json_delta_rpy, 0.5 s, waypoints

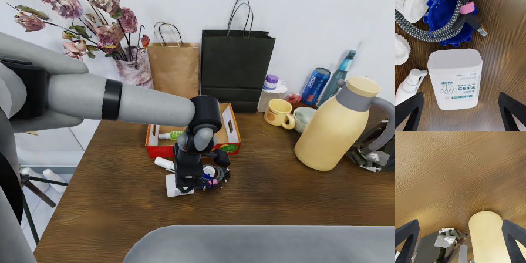R 250 -341 264, 0 0 -100, 50 87 0, 89. L 357 93 67, -3 19 -98, -99 -14 0, 81. Base. Camera 62 58 554, 70 0 -71, 0 -100 1

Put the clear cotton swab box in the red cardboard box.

{"right": {"position": {"x": 0.0, "y": 0.0, "z": -0.1}, "rotation": {"roll": 0.4, "pitch": 0.3, "yaw": 0.2}}, "left": {"position": {"x": 3.7, "y": -3.1, "z": -40.7}, "rotation": {"roll": -0.1, "pitch": -0.8, "yaw": -7.9}, "grip": 0.47}, "base": {"forward": -0.1, "left": 0.0, "turn_left": 0.0}}
